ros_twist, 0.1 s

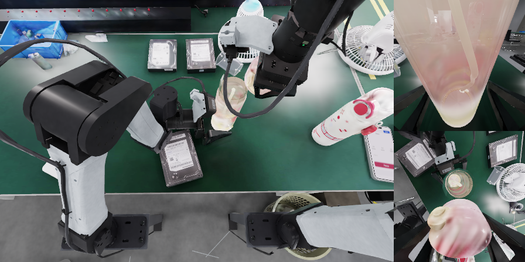R 284 -130 247, 15 8 -99, 96 -25 13, 72. L 299 -83 44, 9 -99 -14, -100 -9 2, 98. Camera 53 3 537, 38 -1 -92, -1 -100 1

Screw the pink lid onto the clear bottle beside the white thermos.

right_twist: {linear: {x: 0.000, y: 0.000, z: 0.000}, angular: {x: 0.00, y: 0.00, z: 0.00}}
right_gripper: {position: 0.031}
left_twist: {linear: {x: 0.000, y: 0.000, z: 0.000}, angular: {x: 0.00, y: 0.00, z: 0.00}}
left_gripper: {position: 0.098}
